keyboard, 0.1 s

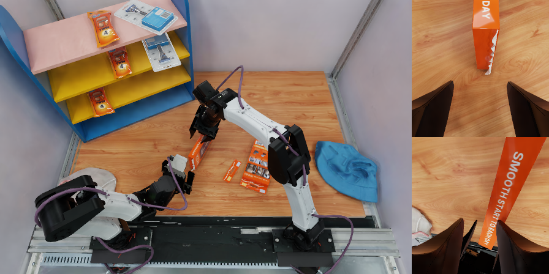R -47 844 502, -33 92 20, 88 38 -30, 41. L -93 909 389, 41 35 84, 90 -1 -44, 65. Camera 965, -2 86 51, 100 2 0

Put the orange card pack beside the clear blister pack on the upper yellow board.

R> x1 L> d6 w9
